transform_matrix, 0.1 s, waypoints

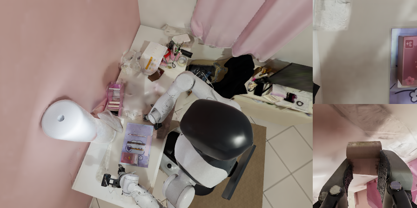R 413 -13 75, 37 4 -93, 30 94 16, 29. L 309 457 150, 47 27 -84, 47 -88 -2, 119. Camera 202 148 1249, 17 -24 -96, -80 -60 0
right matrix: -0.878 0.302 0.370 0.413 0.341 0.939 0.042 -0.013 -0.335 0.163 -0.928 0.075; gripper: 0.029
left matrix: 0.744 0.474 0.471 0.309 0.390 -0.880 0.270 0.457 0.543 -0.017 -0.840 0.150; gripper: 0.119

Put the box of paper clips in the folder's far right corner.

right matrix: -0.939 0.016 0.344 0.429 0.053 0.994 0.099 0.036 -0.340 0.111 -0.934 0.076; gripper: 0.015
left matrix: 0.743 0.475 0.472 0.308 0.390 -0.880 0.272 0.458 0.544 -0.018 -0.839 0.149; gripper: 0.118
